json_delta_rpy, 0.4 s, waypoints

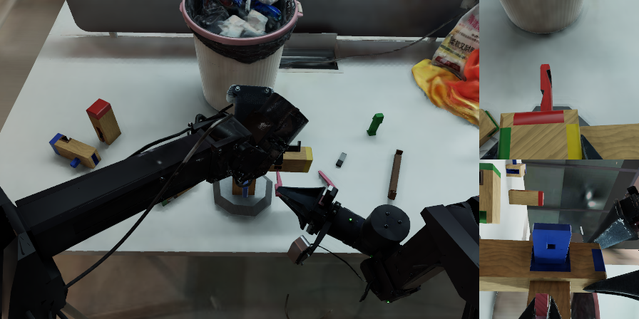R 354 -60 127, 45 89 5, -1 -5 100, 7. L 418 15 187, 71 5 -70, 6 -100 -1, 48. Camera -2 12 716, 58 2 -81, 6 -100 2

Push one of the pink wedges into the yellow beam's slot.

{"right": {"position": {"x": 6.9, "y": -0.5, "z": -2.3}, "rotation": {"roll": -0.2, "pitch": 0.7, "yaw": 0.3}, "grip": 0.00}, "left": {"rotation": {"roll": 0.0, "pitch": 0.0, "yaw": 0.1}, "grip": 0.39}}
